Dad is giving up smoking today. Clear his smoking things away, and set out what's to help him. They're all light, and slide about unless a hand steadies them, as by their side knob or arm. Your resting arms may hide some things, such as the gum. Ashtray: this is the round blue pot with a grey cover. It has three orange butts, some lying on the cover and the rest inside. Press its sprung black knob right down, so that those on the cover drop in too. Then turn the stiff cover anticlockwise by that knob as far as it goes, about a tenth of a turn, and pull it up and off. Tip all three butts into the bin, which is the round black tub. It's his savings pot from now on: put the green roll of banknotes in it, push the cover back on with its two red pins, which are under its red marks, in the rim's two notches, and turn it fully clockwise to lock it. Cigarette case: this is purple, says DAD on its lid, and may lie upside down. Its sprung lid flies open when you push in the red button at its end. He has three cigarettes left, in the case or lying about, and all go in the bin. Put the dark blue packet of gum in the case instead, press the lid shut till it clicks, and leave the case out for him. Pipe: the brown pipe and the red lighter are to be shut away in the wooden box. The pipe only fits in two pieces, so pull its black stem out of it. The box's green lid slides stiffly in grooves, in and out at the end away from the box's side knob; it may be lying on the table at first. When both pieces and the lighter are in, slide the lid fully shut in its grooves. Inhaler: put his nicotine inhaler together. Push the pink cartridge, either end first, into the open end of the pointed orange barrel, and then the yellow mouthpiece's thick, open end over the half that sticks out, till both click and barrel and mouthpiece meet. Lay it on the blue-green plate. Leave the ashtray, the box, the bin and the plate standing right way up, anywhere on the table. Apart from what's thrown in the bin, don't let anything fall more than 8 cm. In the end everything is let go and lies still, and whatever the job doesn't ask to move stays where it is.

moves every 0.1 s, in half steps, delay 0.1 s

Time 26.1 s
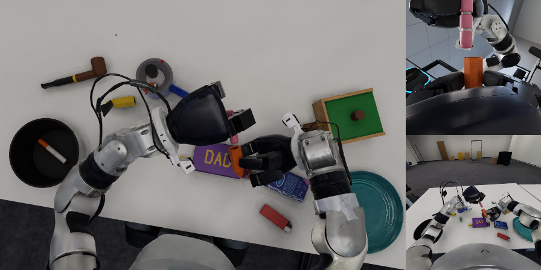C584 R515652255417447481444581519021e552630225 L511642275546584528588452498013e444644239

L500500508508496498490
L499496506
L497498507
L497496505
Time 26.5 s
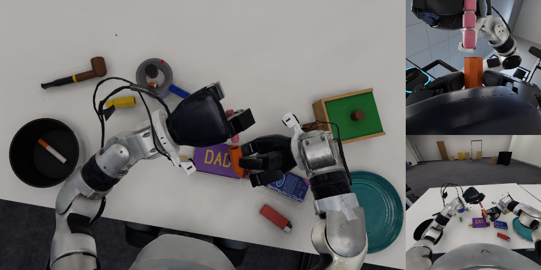C584 R515652255417447481444581519021e552630225 L511642275547583530587451499013e444646238

L497496505
L497496505
L499496504
L498496502
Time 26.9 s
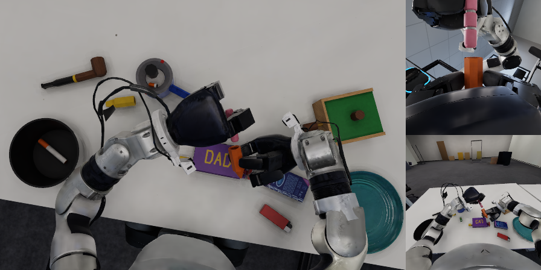C584 R515652255417447481444581519021e552630225 L511642276547583531587451499013e444645238

L500496502
hold
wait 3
L497502496500498500490
L494504493
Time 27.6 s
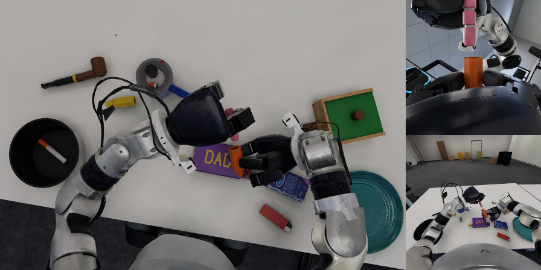C584 R515652255417447481444581519021e552630225 L511642276547582532587451498013e444645238

L494506491
L494510491500498500490
L498510488
L499510486
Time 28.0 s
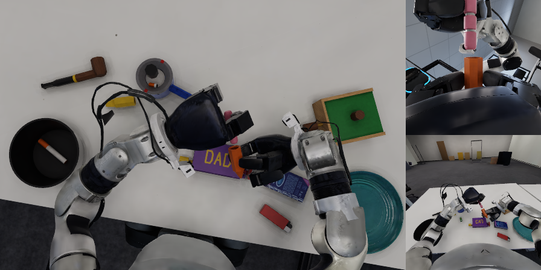C584 R515652255417447481444581519021e552630225 L510642274547582533587451499013e444646237

L503510483
L504514481
L507516476
L506518472
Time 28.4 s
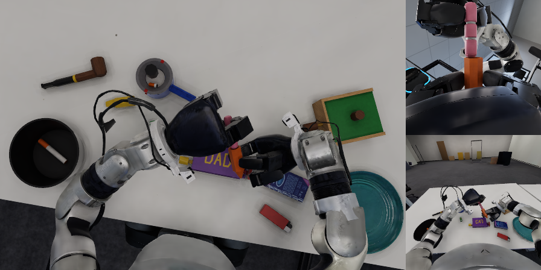C584 R515652255417447481444581519021e552630225 L510643272547582534587450499013e443648235

L508516470
L509514467
L509514474
L509514476
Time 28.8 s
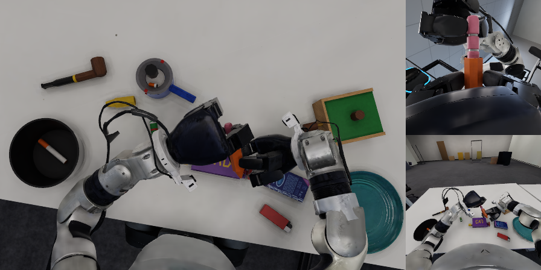C584 R515652255417447481444581519021e552630225 L511645269546581535587450501013e443650232

L508514478
L509516476
L510518471496506503490
L509516476496506503490
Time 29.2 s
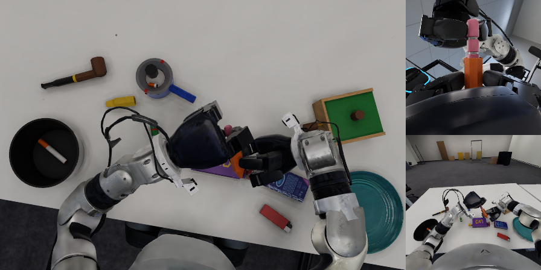C584 R515652255417447481444581519021e552630225 L511645268546581536587450502013e443651231

L505512485496506503490
L503508493
L503506493
L503506493
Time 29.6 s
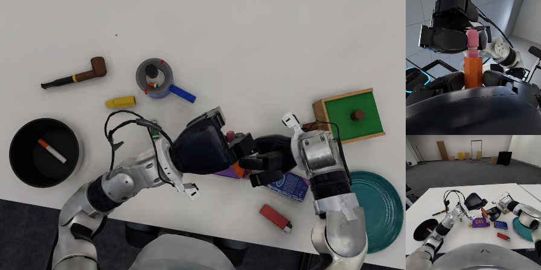C584 R515652255417447481444581519021e552630225 L511646266546582535587451500013e444652231

L503506493
L503506493
L503506495
L501506496
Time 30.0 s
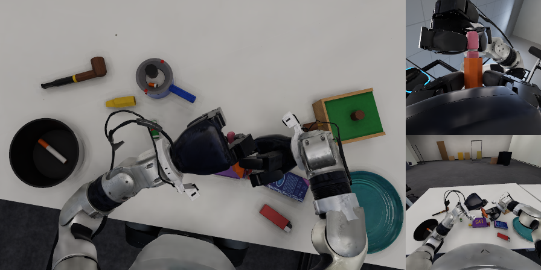C584 R515652255417447481444581519021e552630225 L512646266546582534587451500013e444652231

L502504498
L502504498
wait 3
L500502498500500500532
L500502498500500500532
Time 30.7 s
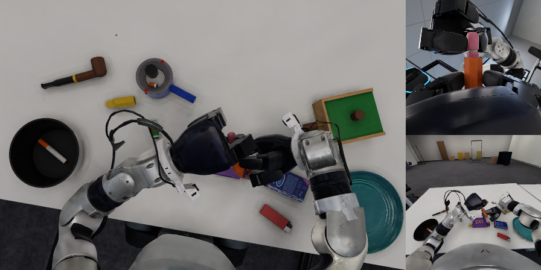C584 R515652255417447481444581519021e552630225 L512646266546582533587451500013e444652231

L500500500500500500526
L499494504502498500517
L499494504502498500512
L499494504502498498509
